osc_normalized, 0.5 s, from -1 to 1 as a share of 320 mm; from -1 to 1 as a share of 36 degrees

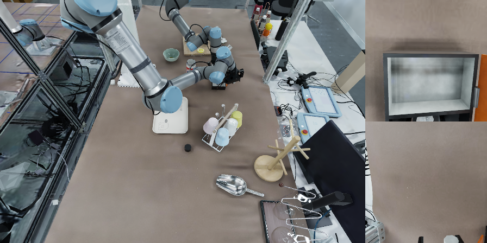R 721 -153 124, 45 25 -86, -88 -1 -47, 43. L 616 51 27, 18 -14 -97, 98 1 18, 36. Camera 413 -1138 1000, -3 58 -81, 100 6 0

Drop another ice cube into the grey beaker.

[0.000, 0.000, 0.000, 0.000, 0.000, 0.000, 0.00, 0.001, 0.000, -0.001, 0.000, 0.000, 0.000, 1.00]
